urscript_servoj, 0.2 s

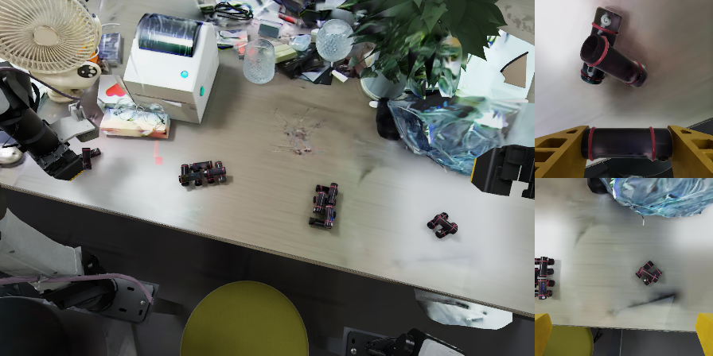R joints -12 77 98 -85 -7 -12, 272 -340 311, 45 2 -89, 2 -100 -1, 94. L joints 34 98 63 -56 0 65, 239 467 58, -1 0 -100, -51 -86 0, 50. Camera 7 1 713, 42 3 -91, 20 -98 6
servoj([-0.2170, 1.3443, 1.7018, -1.4749, -0.1144, -0.2070]) # right
rq_move(0) # right
servoj([0.6006, 1.7053, 1.1080, -0.9787, 0.0027, 1.1401]) # left
rq_move(118) # left

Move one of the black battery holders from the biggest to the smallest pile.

servoj([0.6154, 1.7641, 1.0895, -0.9115, 0.0052, 1.1599]) # left
rq_move(148) # left
